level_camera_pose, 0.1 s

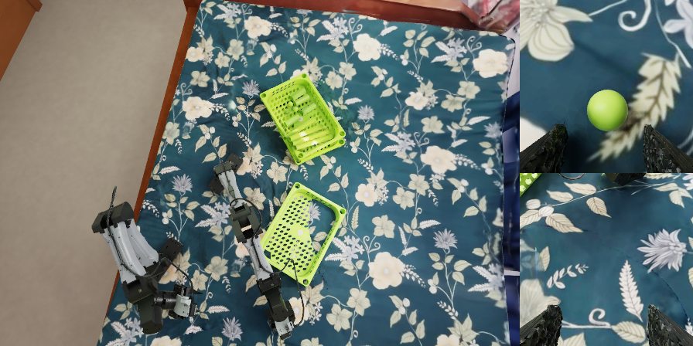R -224 1111 -150, 76 64 -12, -14 -1 -99, 55. L 102 1249 -262, 30 59 -75, -93 0 -38, 51. Camera 1265, 0 96 29, 100 0 0
R444778212576564488486499401055 L525812184530559425407500462051

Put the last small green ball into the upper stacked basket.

R444778212576564488486498401055 L526812182530559425407500463052
